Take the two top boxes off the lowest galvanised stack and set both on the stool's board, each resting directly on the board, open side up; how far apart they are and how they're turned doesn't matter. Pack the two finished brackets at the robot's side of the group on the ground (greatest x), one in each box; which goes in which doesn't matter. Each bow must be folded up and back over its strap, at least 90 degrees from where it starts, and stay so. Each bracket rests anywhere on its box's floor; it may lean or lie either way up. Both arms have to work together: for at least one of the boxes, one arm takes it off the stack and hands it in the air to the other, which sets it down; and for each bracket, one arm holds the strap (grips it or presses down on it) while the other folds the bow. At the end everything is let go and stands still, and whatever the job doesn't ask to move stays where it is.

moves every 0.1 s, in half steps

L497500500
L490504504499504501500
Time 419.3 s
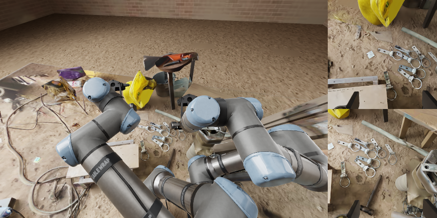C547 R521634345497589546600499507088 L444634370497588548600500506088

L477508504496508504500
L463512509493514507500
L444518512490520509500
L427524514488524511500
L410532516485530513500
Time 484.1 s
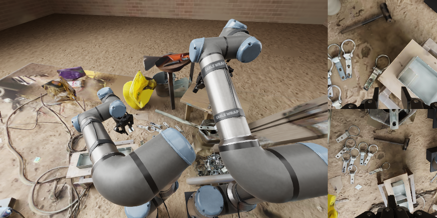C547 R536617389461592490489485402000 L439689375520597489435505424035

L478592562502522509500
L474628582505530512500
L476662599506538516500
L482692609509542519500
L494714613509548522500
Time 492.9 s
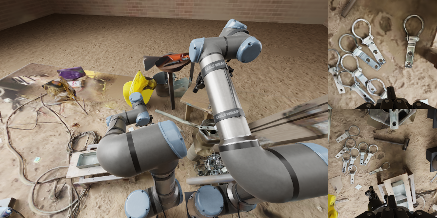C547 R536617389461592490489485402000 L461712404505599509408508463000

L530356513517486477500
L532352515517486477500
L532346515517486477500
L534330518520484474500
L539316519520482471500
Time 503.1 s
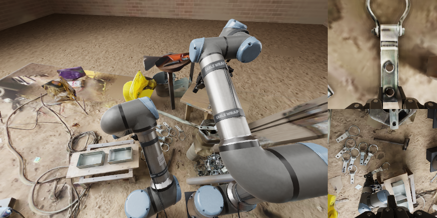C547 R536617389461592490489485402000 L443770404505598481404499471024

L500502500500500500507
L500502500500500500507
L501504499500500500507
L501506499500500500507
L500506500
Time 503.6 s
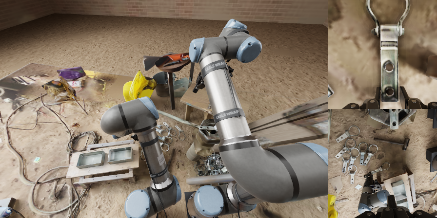C547 R536617389461592490489485402000 L443770404504598482404499471031

L501506499500500500470
L501506499500500500470
L501506499500500500470
L501504499
L501504499500500500477
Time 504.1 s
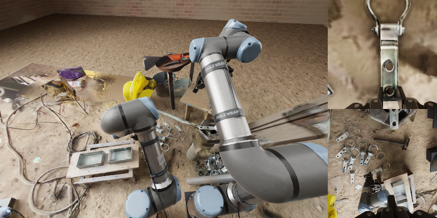C547 R536617389461592490489485402000 L443770404504598482404499471024

L501504499500500500477
L503504497500500500477
L503504497
L503504497
L503504497
L503504497
L503504497
L506476500
L511448503
L523402501
L530364500
L540338497501500499490
L546322491503498497490
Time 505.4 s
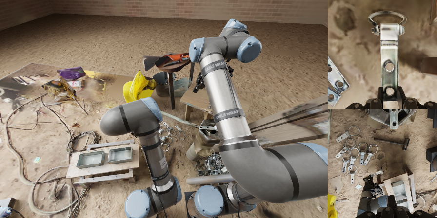C547 R536617389461592490489485402000 L446755404505598482404499471024

L537362491
L542358492506494492490
L543354497509492486490
L548338503514488480490
L551324506518486476490
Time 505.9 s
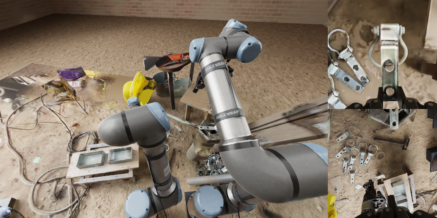C547 R536617389461592490489485402000 L453732404510598486405505468024

L539362505515488478490
L541358507517488477490
L542352508518486476490
L546336510519484473490
L550322511520482471490
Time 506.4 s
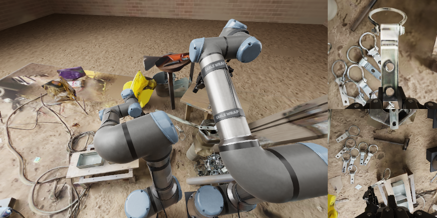C547 R536617389461592490489485402000 L459709405524597496409520463024

L539360508515486478490
L541356509517486477490
L542352508518486476490
L546336510519484473490
L550322511522482470490
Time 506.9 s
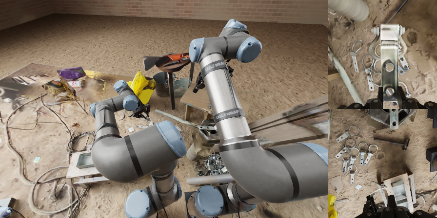C547 R536617389461592490489485402000 L466686406536593507416536458024

L539360508517486477490
L534376508514488480490
L531390507514490482490
L524418506509492486490
L517444504506494492490
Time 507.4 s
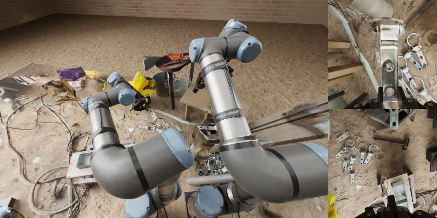C547 R536617389461592490489485402000 L471667408545588517423547457024

L510468502503496495490
L504484502
L501492501
hold
hold
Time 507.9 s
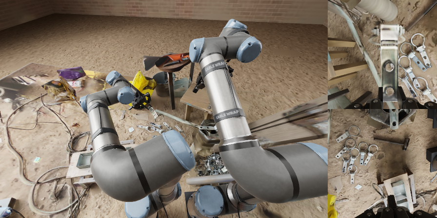C547 R536617389461592490489485402000 L472664408546587518425549456024

R496504504
R481520517501498504500
R457542539502498511500
R430572560505494517500
R404600578506492524500
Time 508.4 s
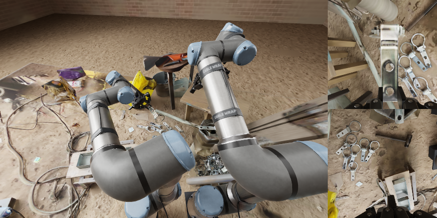C547 R532622393458590491491486401000 L472664408546587518425549456024

R380626585508490530500
R362646586508488536500
R348660576509488540500
R344668559509486543500
R343670538509484543500
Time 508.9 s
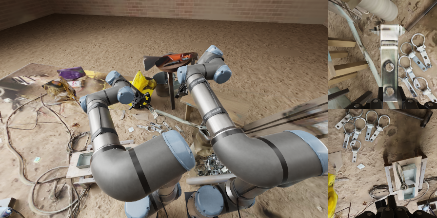C547 R512643405442581492499489401000 L472664408546587518425549456024

R351664513509484543500
R362654492508484542500
R378638475506484540500
R399618465505484536500
R420594461504486529500
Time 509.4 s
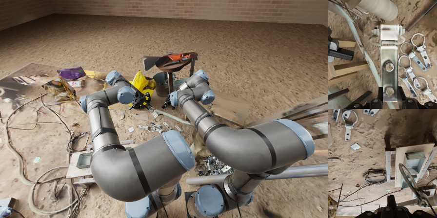C547 R492665405427568489509494401000 L472664408546587518425549456024

R442568466503490521500
R465544475501494513500
R480526483501496507500
R489514491
R496508496
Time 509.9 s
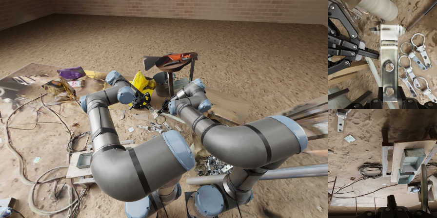C547 R486672401423563487513496401000 L472664408546587518425549456024

R497504497
hold
hold
R505508490
R508514482
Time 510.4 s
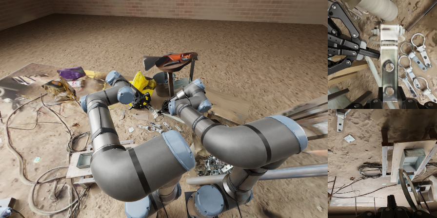C547 R486672401423562487513496401000 L472664408546587518425549456024

R514514474
R520510469
R523508466
R525506465
R526504463
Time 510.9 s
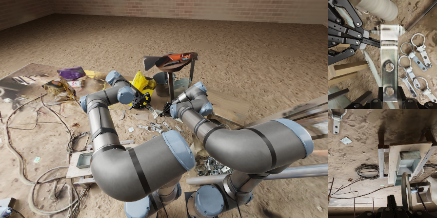C547 R489674396423562487513496401000 L472664408546587518425549456024

R525502462
R523500460
R522496462
R519490459
R517486458
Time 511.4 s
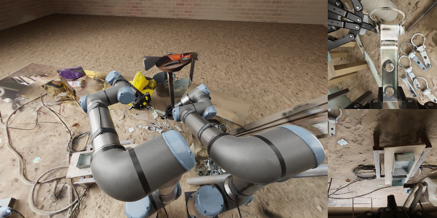C547 R492674391423562487513496401000 L472664408546587518425549456024

R512488468
R509480465
R506474462
R499462460
R494454457
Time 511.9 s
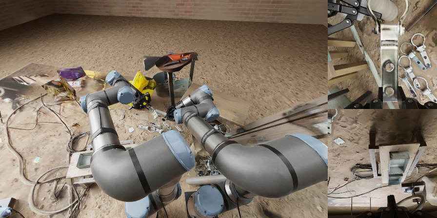C547 R493670385423562487513496401000 L472664408546587518425549456024

R484446464
R476440470
R468440483
R463438495
R463444506
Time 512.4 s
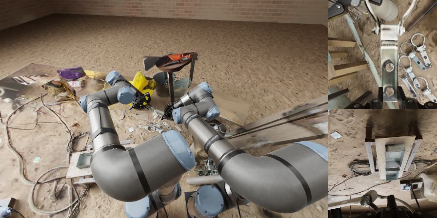C547 R490662381423562487513496401000 L472664408546587518425549456024

R462452515
R463460522
R465468526
R469478531
R470484532
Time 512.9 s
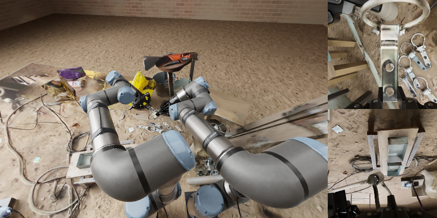C547 R484656384423562487513496401000 L472664408546587518425549456024

R474490534
R475494535
R500482530
R523470525
R560446522
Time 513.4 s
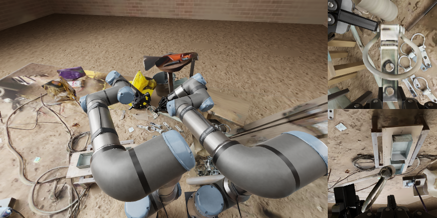C547 R483654389423562487513496401000 L472664408546587518425549456024

R589426522
R611410522
R623398521
R615404518
R603414516
